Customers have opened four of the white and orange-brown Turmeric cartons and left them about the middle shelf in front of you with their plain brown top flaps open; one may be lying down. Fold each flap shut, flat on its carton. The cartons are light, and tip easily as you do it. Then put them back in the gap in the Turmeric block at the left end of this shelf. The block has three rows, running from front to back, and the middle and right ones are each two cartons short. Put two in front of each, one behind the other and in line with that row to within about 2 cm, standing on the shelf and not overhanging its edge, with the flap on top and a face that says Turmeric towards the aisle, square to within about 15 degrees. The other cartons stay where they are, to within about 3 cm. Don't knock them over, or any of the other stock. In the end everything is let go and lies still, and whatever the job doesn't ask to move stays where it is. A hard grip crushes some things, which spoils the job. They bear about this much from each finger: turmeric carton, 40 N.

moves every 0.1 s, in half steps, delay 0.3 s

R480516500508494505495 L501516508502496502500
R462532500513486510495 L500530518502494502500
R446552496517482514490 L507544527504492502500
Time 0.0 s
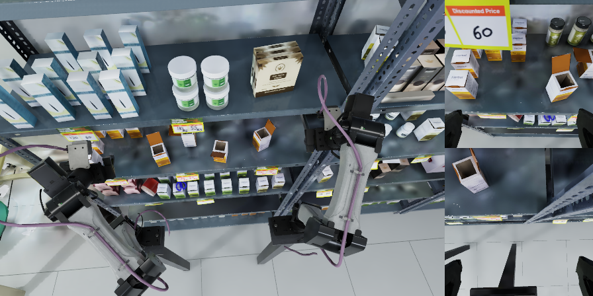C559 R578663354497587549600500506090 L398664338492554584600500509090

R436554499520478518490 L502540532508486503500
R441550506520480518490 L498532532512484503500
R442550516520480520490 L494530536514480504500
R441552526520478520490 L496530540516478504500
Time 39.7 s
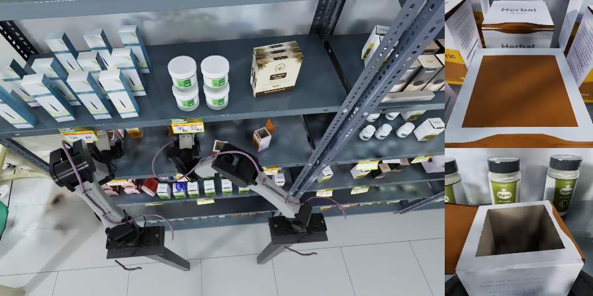C559 R458725402498519598600499503056 L369728394486538591599500515067

R395472464498450500500 L511470437498506504500
R407474469500456502500 L513476439496504502500
R405478463500454502500 L519478436494512501495
R406484459500452500500 L528488431492520501495
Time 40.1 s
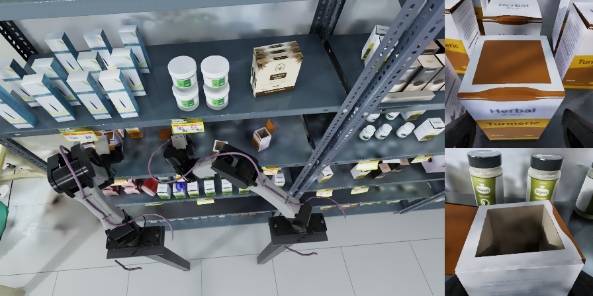C559 R447724399481523595598497521056 L371725387488540591599499514067

R408490460500454500500 L532494425490522501495
R405492453500450500500 L539500420490530499490
R401498449502448502500 L544506416488538499495
R411506450502452500500 L543512422488538497490
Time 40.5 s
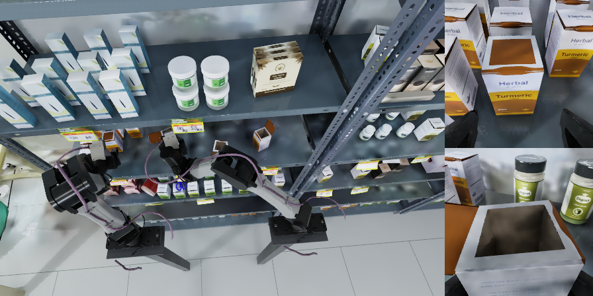C559 R437722395463524590592498538056 L373719377490540591599500510064

R408506443502448502500 L547510419492540497490
R402500437504444504500 L555508418494544495490
R417492447505452507500 L548508433496536496490
R414486438507448509500 L553502439503536494490
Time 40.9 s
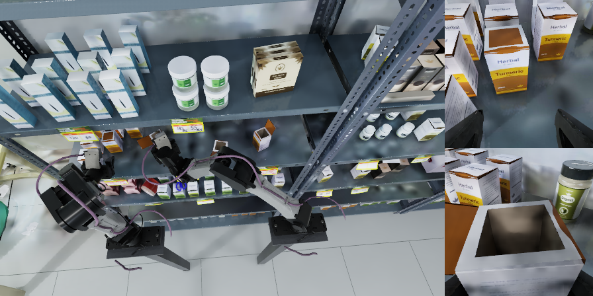C559 R426721391447525581583499555056 L375716366501541591600502498054

R411484430509444509500 L553494439506536497490
R424482441509454511500 L542490452506528497490
R423480435511450513500 L547488455508526497490
R423478431510446515500 L555490456511526495490
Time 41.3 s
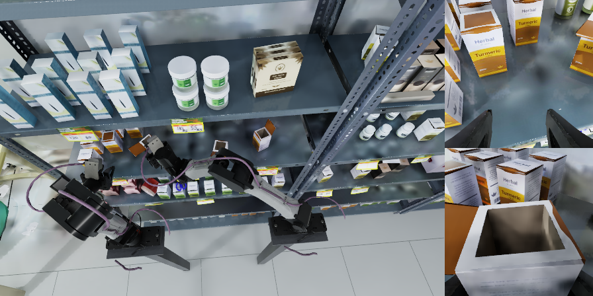C559 R417722386433525570573500569056 L379717357513543589599501486042

R436476443510456515500 L544492465509518495490
R443482447511456513500 L542488470509516495490
R449486452513454513500 L541488472509516495490
R453494456513456513500 L535486474509512495490
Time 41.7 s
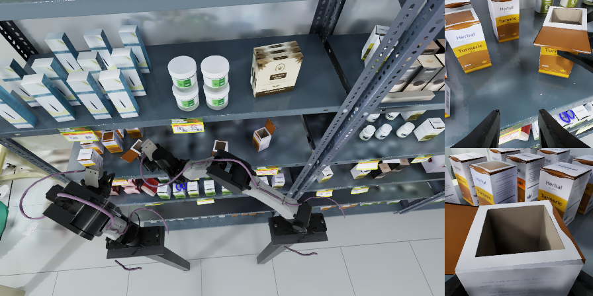C559 R407722379419523554556501583056 L383716348523541588597501475028

R460504461513460513500 L533486477509510493490
R471500469511470513500 L530490487507508491492
R480500480507480511500 L523492492505506491493
R487500489505488509500 L517496496503504492495
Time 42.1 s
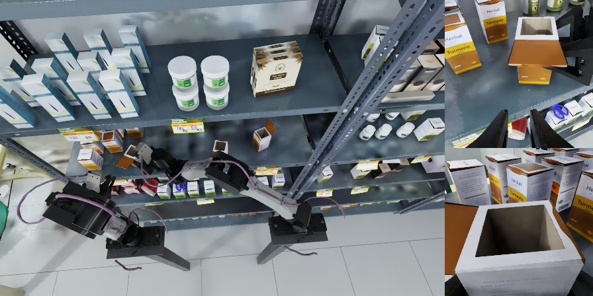C559 R401724373411521540542501591056 L387715344527539588595503469015

R489506491503492506500 L512498497501502492495
R491512493502492504500 L510498497501502492500
R493518493500494504500 L510500497499500492500
R493524493500494502500 L510502497499500492500
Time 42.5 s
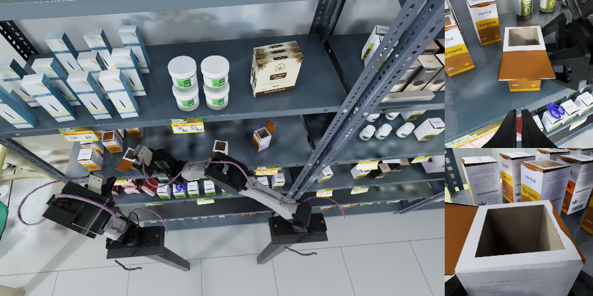C559 R400725372408520535536501593056 L389715343529538588594504467002

R494528495498496500500 L510502497497500492500
R494528495 L510502497497500492500
R497528494 L511502495497500492500
R495528491 L511502495499500492500
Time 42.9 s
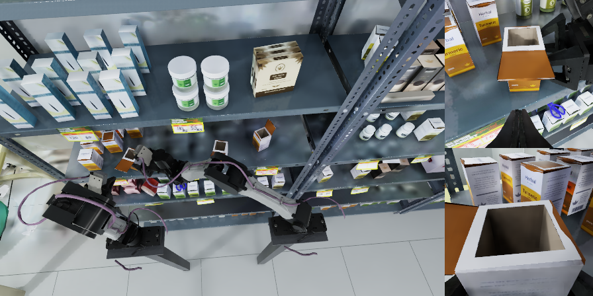C559 R400725372408519535536501593056 L389715343529538588594504467000

R497528492 L511502495499500492500
R497528492 L511502495497502492500
R497528492 L511502495497500492500
R497528492 L510502497497500492500
R497528492 L510502497499500492500
R497528494 L510502497499500492500
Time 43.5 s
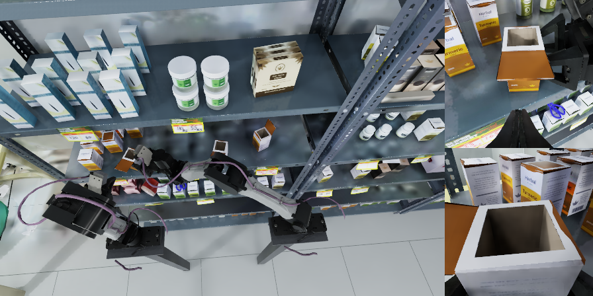C559 R399725372408519535536501593056 L389715343529538588594504467000

R499526494 L511502495499500492500
R501526494496496496500 L511502495497502492500
R501528492496496496500 L513502495497502492500
R501526492496496496500 L513502495497500492500
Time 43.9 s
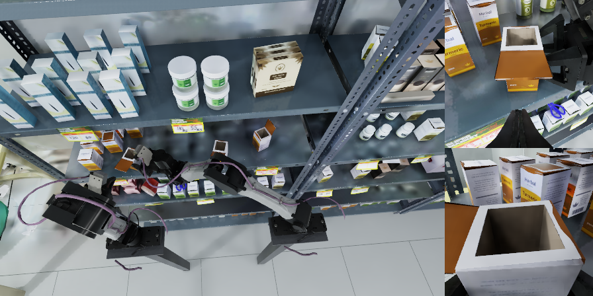C559 R399725372408517535536501593056 L388715343529538588594504467000

R501526492496496496500 L510502497497500492500
R503526492497496494500 L510502497499500492500
R503526492497496494500 L510502497499500492500
R503528492497496494500 L510502497499500492500
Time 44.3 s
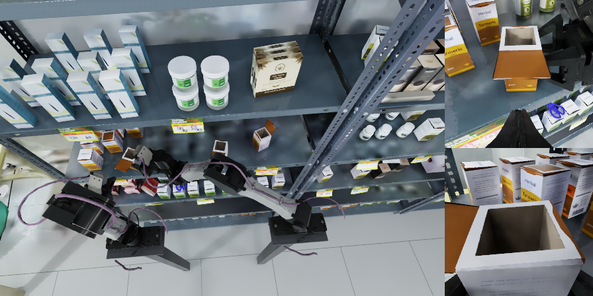C559 R399725372408516535536501593056 L389715343529538588594504467000

R501528492497496494500 L511502495497500492500
R503528492497496494500 L511502495497500492500
R503528492497496494500 L513502495497500490500
R503528492497496494500 L513502495497500492500
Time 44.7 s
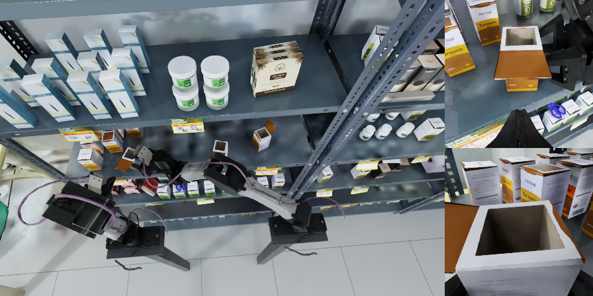C559 R399725372408516535536502593056 L388715343529538588594505467000

R503528492497496494500 L513502495497500492500
R503528492497496494500 L513502495497500490500
R503526492497496494500 L513502495497500490500
R503526492497498494500 L513502495497500492500
R503526492497498494500 L513502495497500492500
R503526494497498494500 L513502495497500492500
R503526494497498494500 L518520500495500487500
R503526494497498494500 L526536503492500483500
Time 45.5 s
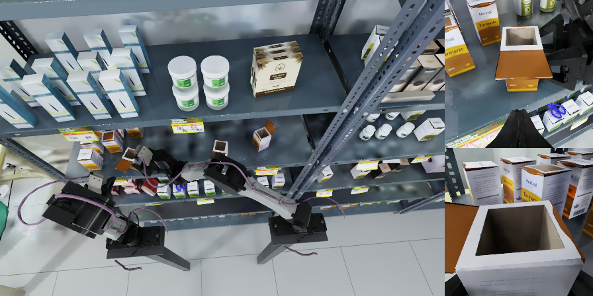C559 R399725372408516535535502594056 L388715343529538588594505467000

R503526492497498494500 L523552511492498485500
R503526494497498494500 L514558518491498491500
R503526494497498494500 L503556525492494497500
R503526494497500494500 L495550530496492504500
R503526494497500494500 L494540534497492506500
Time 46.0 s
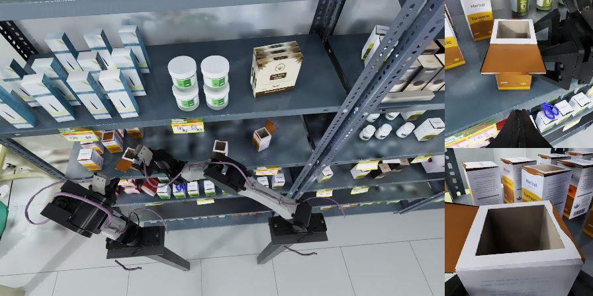C559 R399725372407516534535502594056 L392720344532538587594498467000

R502526496497500494500 L492532535499490506500
R504526498497500494500 L488506535503490508500
R504526498497500494500 L487486531505490509500
R504526496497500494500 L483462526505492509500
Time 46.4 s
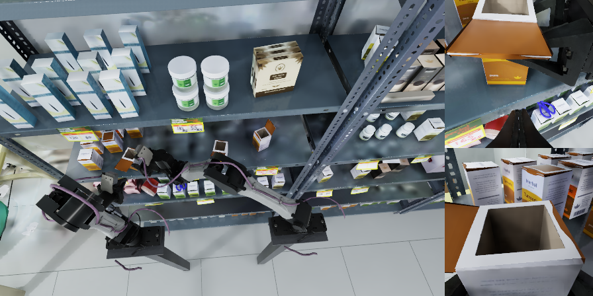C559 R399725372407516534535502594056 L395728348532541586594495467000

R502526496497500494500 L482450518504494504500
R502526496497500494500 L490448513498494500500
R502526496497500494500 L501454512493494493500
R504526496497500492500 L510458515489496491500
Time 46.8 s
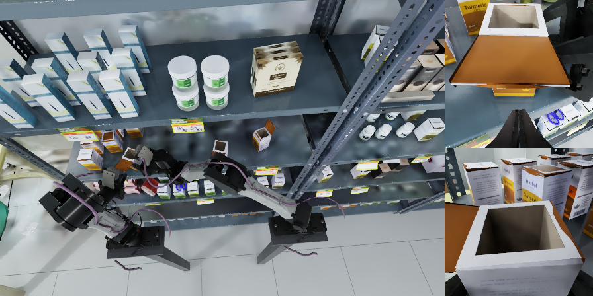C559 R399725372407515534535502594056 L394725352528539588595500469000

R504526498497500492500 L514460520489496489500
R504526498497500492500 L508458535493496493500
R504526498497500492500 L503456549498494500500
R504526496497500492500 L502468559500492500500
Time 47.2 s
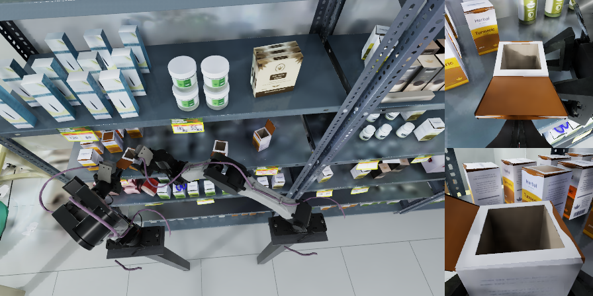C559 R399725372407515534535502594056 L394716355527538588595503470000

R504526496497500492500 L499478564502490502500
R504524496497500492500 L497494566502490502500
R504524498497500492500 L493508566502490502500
R504524498497500492500 L490518557504490504500
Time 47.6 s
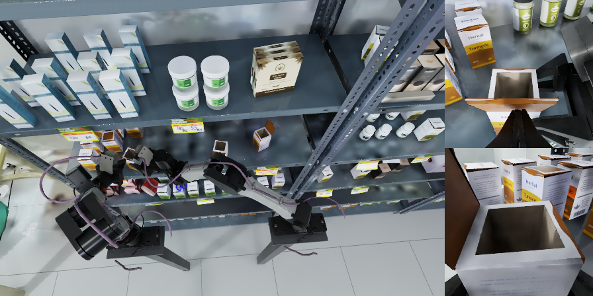C559 R399725372407515534535502594056 L397711362529539587595500468000

R504524498497500492500 L489522547506490505500
R504524498497500492500 L489522531505490507500
R504524498497500492500 L490534513500490504500
R504524498497500494500 L494542499496492502500
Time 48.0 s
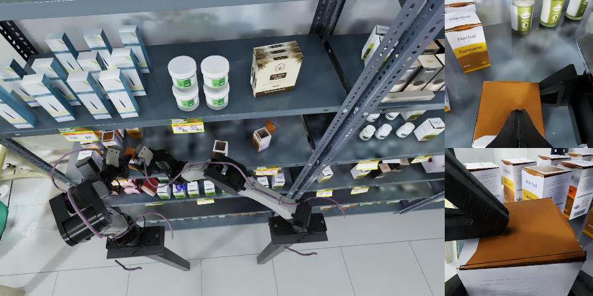C559 R399725372407515534535502594056 L400714368530541586595497468000

R504524496497500494500 L497548494494494501500
R504524496497500494500 L497548492492496499500
R504524498497500494500 L497546492490496499500
R508528497497500492521 L497534488486496498500
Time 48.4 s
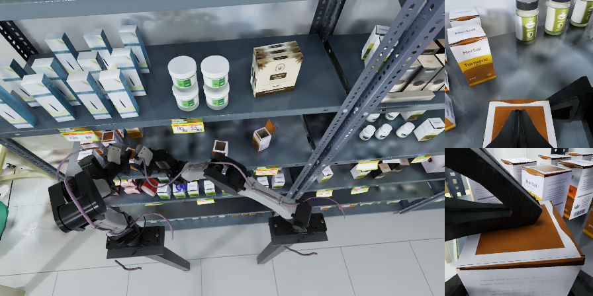C559 R399725372407515534535502594056 L399714373529535589595503468000

R511532495497500492521 L498524482484496496500
R511520495498500496513 L499518476482496496500
R502472502503502508500 L499514470482498496500
R512438499506502515500 L496514461484498496540
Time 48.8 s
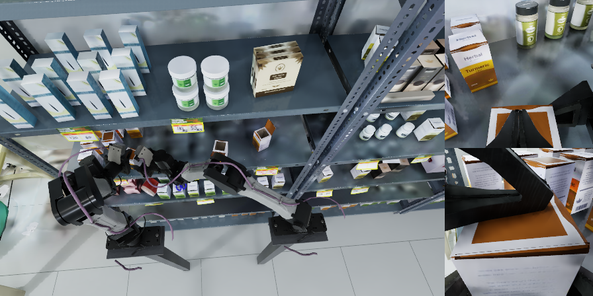C559 R400730372408521533535502594070 L399714374529532590594505468000

R529432493506502515500 L495512455486498496540
R554428484504502515500 L497512453490500497531
R566422481504502515500 L503514454492504497507
R548420485504502517500 L508516465494504497500
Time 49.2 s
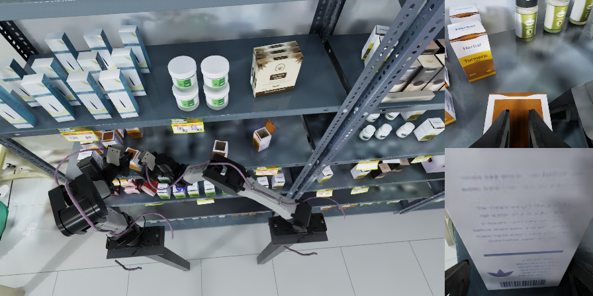C559 R403737370409526533534501594076 L399714371528537588595501469026

R546406489506500519500 L509512477496506498540
R547390491506500519500 L508506487498504500540
R551386492506498517500 L503506492498502500528
R551370496508498517500 L501502494500502500508
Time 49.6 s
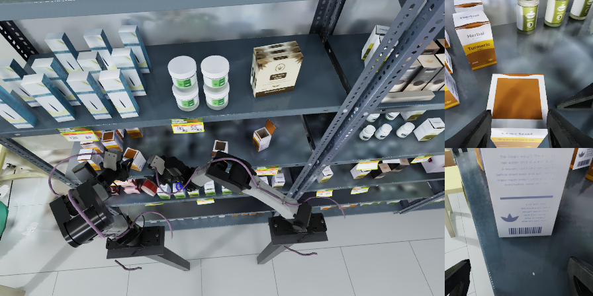C559 R413738365410530532533501594076 L398714365528539588595499470052

R549354495510498517500 L498500496502502502505
R526354501514498522500
R497356508517500528500
R499358508517498526500 L500498498
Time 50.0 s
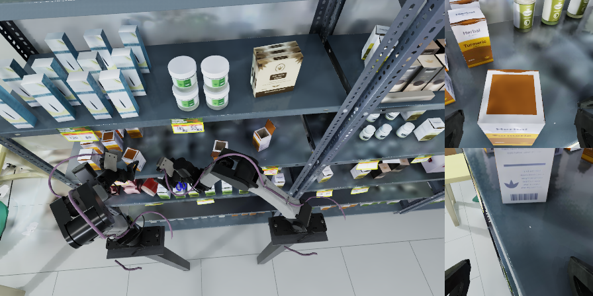C559 R426739361412538529532503595076 L398715365529540587595498469087

R526364499516498520506 L500506502
R549352493516496518506 L499516506502498502500
R526348503519496524500 L499516506
R522350504521496525500 L499522508
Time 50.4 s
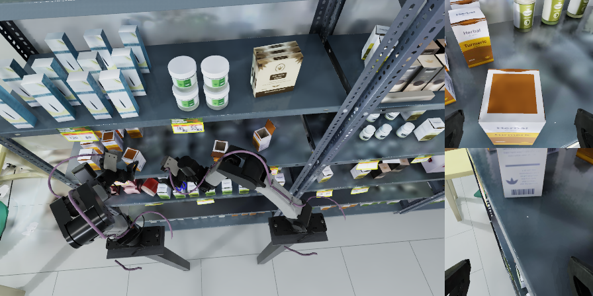C559 R430735360413540528532504595076 L398715364529540587595498469087

R530360501521496525500 L497522512502494504500
R553364494520494520500 L496528516500494504500
R555354496522494523500 L494532515500492504500
R526360505523496527505 L490520513500492504500
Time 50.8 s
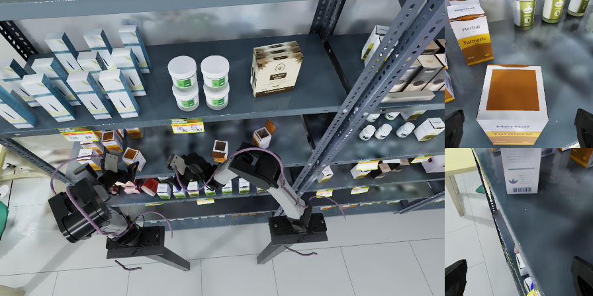C559 R440728357414544526531504595081 L398717365529540587595498469087

R528368503523494527505 L491514511502494504500
R542380501521494525500 L493510511504494504500
R563384497522494521500 L497516510
R568378504524494523500 L499518510
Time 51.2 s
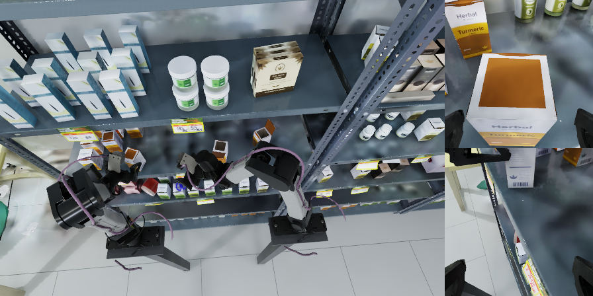C559 R451721355414545525529503596085 L398722366528541587596497470087

R566382505523494525500 L497514512502496504500
R566396503522492523500 L495512511502496504500
R570414508520492518500 L492512513504496504495
R569426512520494516500 L492512515504496504495
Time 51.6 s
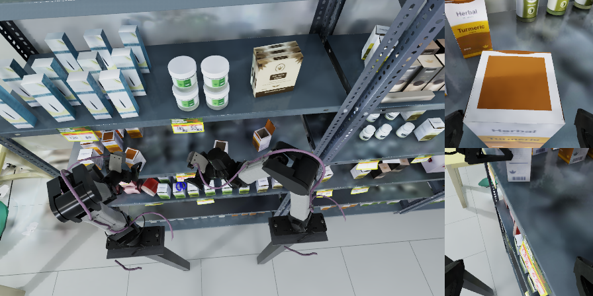C559 R463716353414546524528502596086 L398724367528540587596498471087

R569432516520494516500 L492510515504496504495
R568440518520494516500 L492506517503496506490
R566446521519492514500 L492504519505496507495
R562450523519492514500 L492506519505496507490
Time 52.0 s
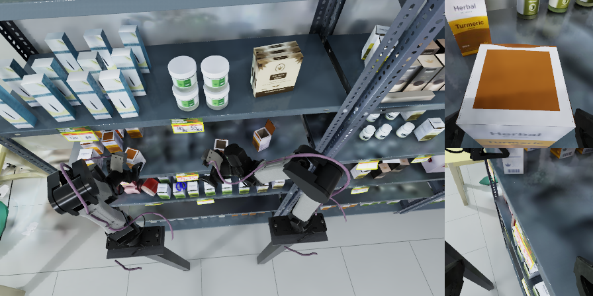C559 R477714354415547523527503596086 L398726368528541587596497471085

R559456529519492514500 L490504517506496505490
R559464533517492514500 L488496517505496507490
R553466534517492514500 L488492517505498507490
R545458545519492514500 L490494515503498506490
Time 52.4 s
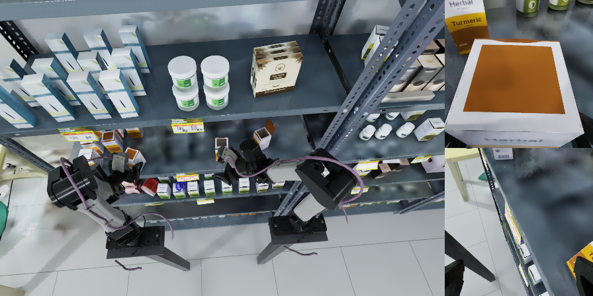C559 R491716358416549522529506595086 L399728369527540587596498471074

R540456555519492514500 L492496513504498504490
R526454553521492514500 L495498509502498504490
R520448557524494517500 L497500510502498504490
R514444552526494517500 L495500509502498504490
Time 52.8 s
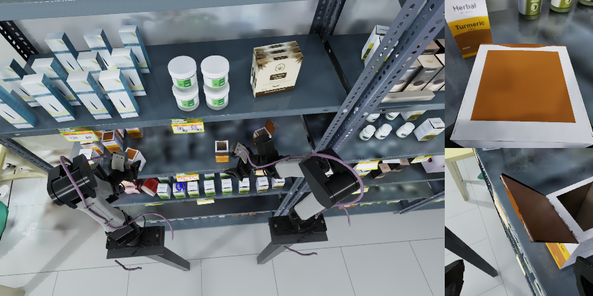C559 R503719363416550522532512594086 L398728371527539588596499471061

R511444546526494515500 L495500509502498504495
R509444547527494513500 L495500509502498504495
R507444543527494511500 L495500511502498504495
R502446538527494511500 L495500511502498504505
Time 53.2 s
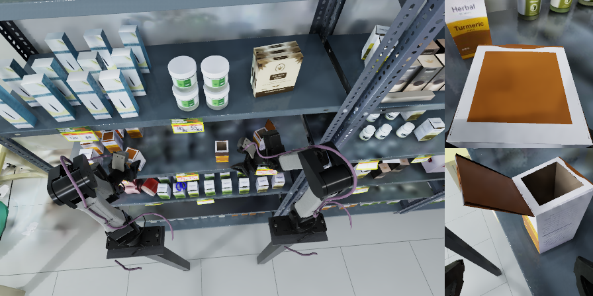C559 R509721369416549522533517593086 L398727371527539588596500471056

R496444532529496509500 L497494510
R491440527533494510500 L497488506502500502500
R489438529535494510500 L497482506
R488432533537496510500 L497474506504502502500
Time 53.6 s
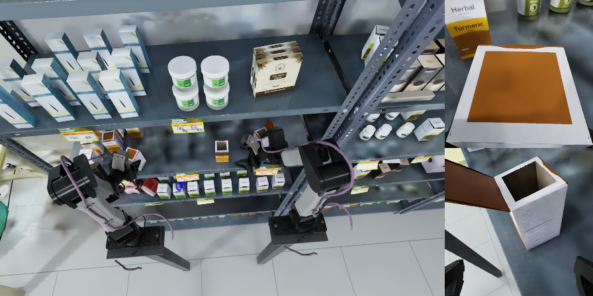C559 R512721372415548522534518592086 L398727371527539588596500471056

R488428535541496511500 L495468508508502505500
R488428537541496511500 L495472509508502505500
R488430535539496510500 L499480510506502505500
R488430533539496510500 L499484510506502505500
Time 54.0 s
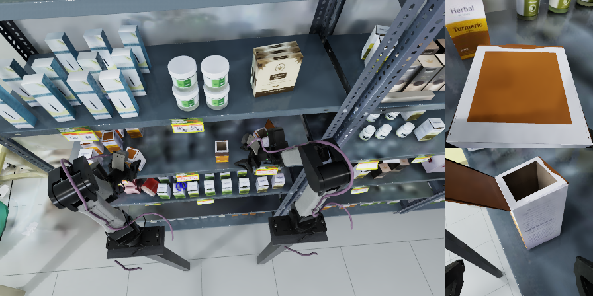C559 R512721372415548521533518592086 L399726371527540587596499470056

R488432533537496510500 L497484510506502505500
R488432533537496510500 L495484511508502505500
R489432531537496510500 L495482511508502505500
R489432531537496510500 L497482512509502505500
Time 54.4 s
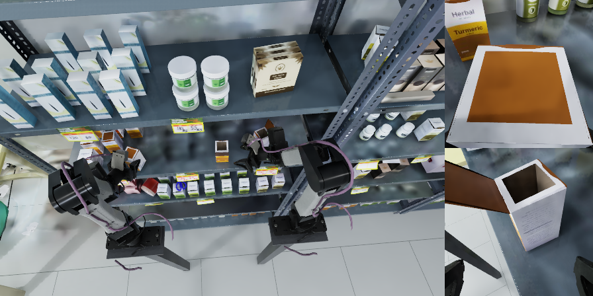C559 R512721372415547522533517593086 L399725370528540587596499470056

R489432531537496510500 L497482512509502505500
R489432531537496510500 L496482514509502505500
R489434531537496510500 L497482512509502505500
R489438529533498508500 L497482512509502505500
R491442527531498508500 L495482511509502505500
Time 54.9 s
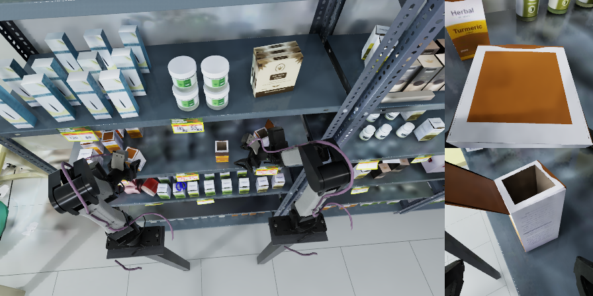C559 R512720373415547522533517593086 L399725370528541587596498470056

R491444525529498507500 L497482512509502505500
R493446527529498507500 L496482514509502505500
R493446525529498507500 L497482512509502505500
R493446525529498507500 L497482512509502505500
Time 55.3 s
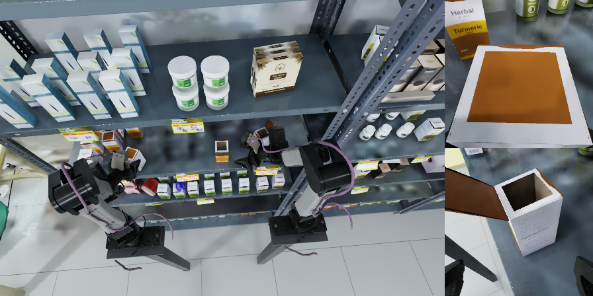C559 R512719373414546523533514593086 L399725370528541587596498470056

R491446525529498507500 L497482512509502505500
R491446525529498507500 L497482512509502505500
R491446525529498507500 L497482512509502505500
R491446525527498507500 L497484512508502505500
R493448525527498507500 L497486510506502505500
R493452523525498507500 L497490508
R494462517522498504500 L498494504
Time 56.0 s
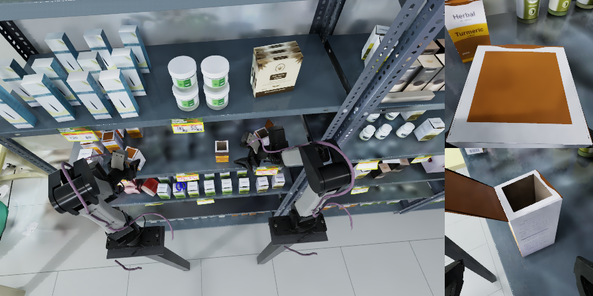C559 R511719374414545523533514594086 L399725371527540588596499470056

R494464515520498504500 L498494502
R494464515520498504500 L500494502
R480464534525500507500 L496486516502494502500
R464464550531502508500 L491478527500486502500
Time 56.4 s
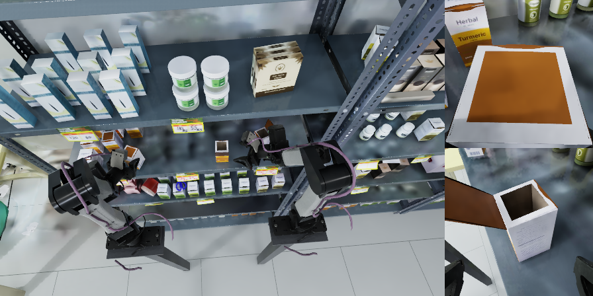C559 R511717375414544525532510594086 L398724371527539588596501470056

R449482557529502507500 L481474544498474502500
R442502552523502507500 L472474555494462501500
R447510544517502506500 L463490560490450499500
R451506543517502506500 L459502560486444496500
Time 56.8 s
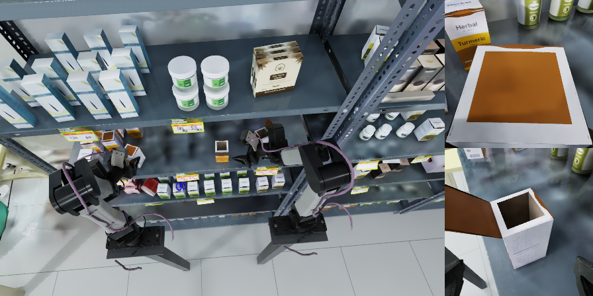C559 R509716377413541526531506595086 L399722373526538589596502471056

R457496543517502506495 L453510561488442497500
R461492540517502506495 L451518563492444497500
R468492535517504506490 L452526555496452498500
R470494531515504506490 L456522549502462500500
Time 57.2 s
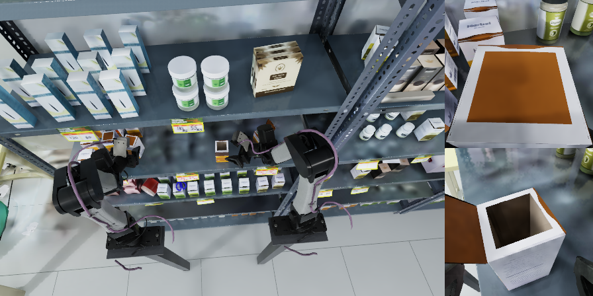C559 R501722380412541524528505596085 L398718383512539591599502486056

R477492524513502506490 L462518538506472503500
R484486520511502505490 L468516533508480505500
R488482517511502505490 L477516524508486505500
R489482513510502503490 L482516520506488503500
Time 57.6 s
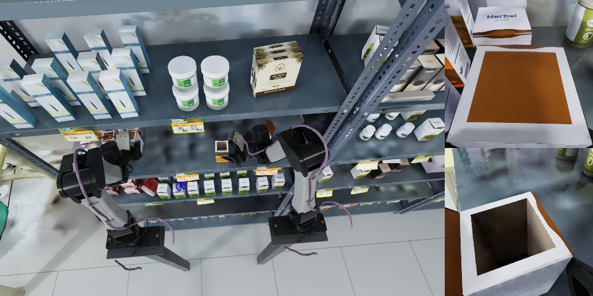C559 R497725382411540524527504596072 L395724391497544590600500503056

R489482513510502503490 L487506513506490503514
R489484513510502503495 L490506503500492502514
R489484513510502503495 L491508495498492502510
R489486513510500503495 L491514489494492501500
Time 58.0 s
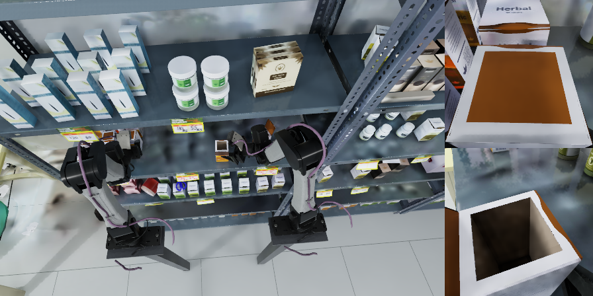C559 R496726383411540524527503596063 L393727395493542590600501507057

R489488511508500503505 L498510466490494499500
R489490507508500503500 L502506442488498499500
R491490505506500503500 L511490421488500499500
R492492503506500503500 L517478415490502499500
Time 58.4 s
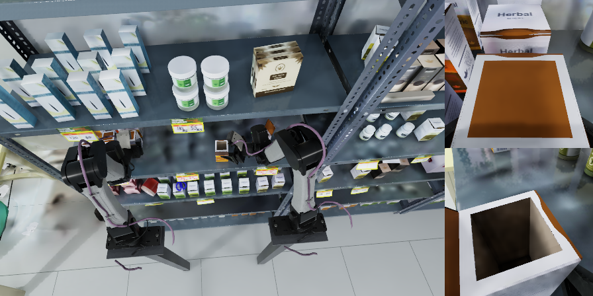C559 R496726383411540523527503596063 L392726395493541591600501508067

R492492503506500503500 L509488437490500501500
R492492503 L530504445488498501495
R492492501 L550520447482496500495
R492492501 L544528451482494500495
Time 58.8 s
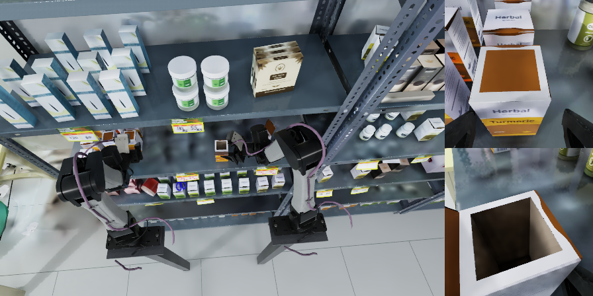C559 R496726383411540523527503596063 L395720386494540592600500506067

R494494501504498500500 L547524461484492500490
R496494504 L546528469486492500495
R496494504 L556532466486492500490
R496494502 L560528466488494501490
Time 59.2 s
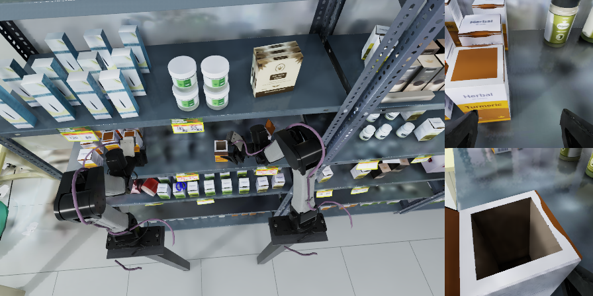C559 R495726383411539523526503596063 L404717381499541591600501501063

R496494502 L556524468490492503490
R496494502 L552522470490492503490
R496494502 L551518472492490503490
R496494502 L551514475494490503490
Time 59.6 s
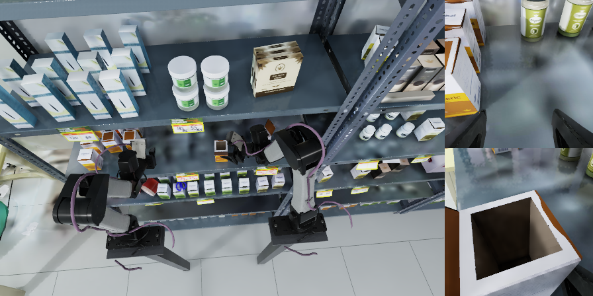C559 R495726383411539523526503596063 L417718378504542591600501496050

R496494502 L551510479494490503490
R496496502 L549510479496490504490
R498496502 L551506479495490506490
R500496504 L550506481497490506490
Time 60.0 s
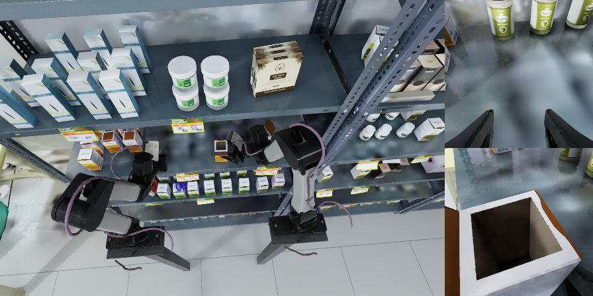C559 R495726383411539523526503596063 L432718376509543590600500490038

R500496504 L551510477497490506490
R500496504 L549516475495490508490
R500496504 L545520473495490509490
R500496504 L545516473497490510490
